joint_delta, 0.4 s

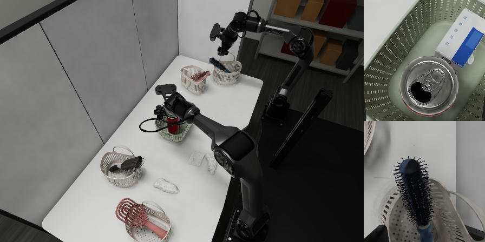R joints -2 86 -79 -27 63 -2, 347 -420 250, 35 -41 -84, -2 -90 43, 63. L joints -25 111 -95 -21 49 40, 418 33 194, 31 -46 -83, -84 -55 0, 77. Camera 137 558 897, 25 -56 -79, -91 -41 0

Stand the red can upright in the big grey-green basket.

R500500500500500500501 L507468412530619456501
